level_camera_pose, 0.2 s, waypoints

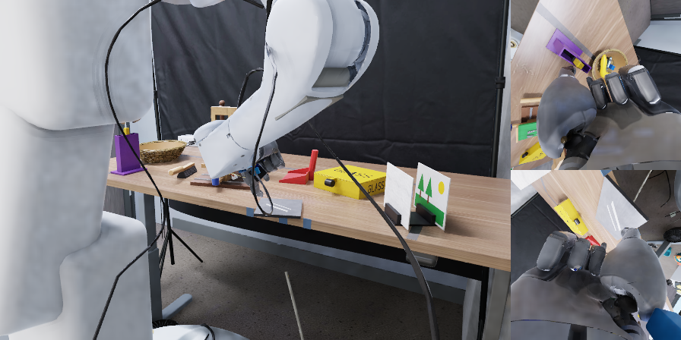R 25 261 928, 37 85 38, -31 50 -81, 43, tips -49 -140 237, -46 -190 237, -20 -146 137, 1 -147 132, 19 -153 122. L -449 149 1365, -19 97 11, 52 0 86, 35, tips -36 148 233, -35 191 234, -8 146 136, 12 148 131, 31 154 121. Camera 336, 0 23 97, 100 -1 0
R506565482537585538469550419043t500500500i500500500m500500500r500500500l500500500 L388537591481597511552500586035t500500500i500500500m500500500r500500500l500500500

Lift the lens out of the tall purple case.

R503571474546577544473560425043 L388537591481597511552500586037t500501500
